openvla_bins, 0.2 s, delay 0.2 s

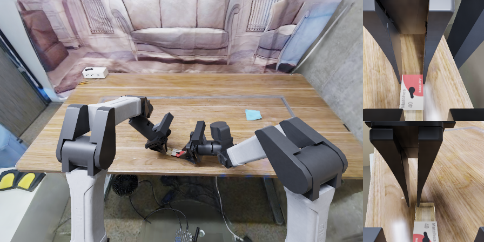R 7 139 712, -90 6 44, 28 -69 67, 30. L -72 126 707, 67 64 37, -29 68 -67, 11. Camera 626, -1 -69 -73

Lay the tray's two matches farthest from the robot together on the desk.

128 128 128 128 128 128 0 128 128 128 128 128 128 44
